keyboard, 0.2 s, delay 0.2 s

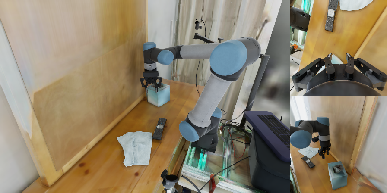R 42 535 1046, 6 100 3, -100 6 2, 50. Camera 704, 0 49 87, 100 0 0

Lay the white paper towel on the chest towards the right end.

> a20 f12 s48 q2 j1
